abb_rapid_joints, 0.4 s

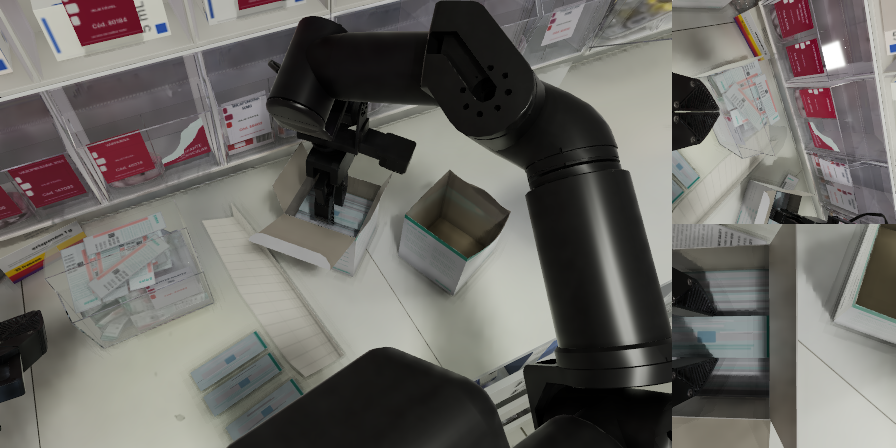R joints 57 -160 -41 -66 76 -68 -26, 524 -258 95, 0 0 -100, -59 81 0, 36. L joints 40 92 83 -139 147 53 44, 380 175 336, 68 -41 -61, -51 -86 0, 0. Camera 41 37 796, 51 -33 -79, -52 -85 1
T_ROB_R: MoveAbsJ [56.6,-160.1,-40.7,-65.6,76.0,-68.2,-25.8], vmax, fine, tool0;
T_ROB_R: g_MoveTo 35.8;
T_ROB_L: MoveAbsJ [39.9,92.4,82.8,-138.6,147.2,53.0,43.7], vmax, fine, tool0;
T_ROB_L: g_MoveTo 0.0;

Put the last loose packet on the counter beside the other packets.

T_ROB_R: MoveAbsJ [56.0,-160.2,-40.7,-65.5,76.2,-68.6,-26.2], vmax, fine, tool0;
T_ROB_R: g_MoveTo 26.3;
